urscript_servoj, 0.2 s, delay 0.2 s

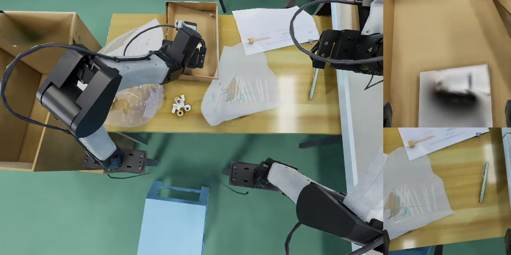R joints -13 77 97 -83 -6 -11, 277 -296 314, 48 0 -88, 0 -100 0, 98. L joints -32 107 55 4 -19 -19, 411 55 54, 72 -6 -69, -9 -100 -1, 98. Camera 4 -13 715, 19 2 -98, 12 -99 0
servoj([-0.2258, 1.3406, 1.7005, -1.4436, -0.1100, -0.1970]) # right
rq_move(0) # right
servoj([-0.5656, 1.8610, 0.9589, 0.0718, -0.3388, -0.3379]) # left
rq_move(0) # left

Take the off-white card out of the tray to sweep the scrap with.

servoj([-0.5807, 1.9789, 0.9371, 0.2027, -0.3489, -0.3508]) # left
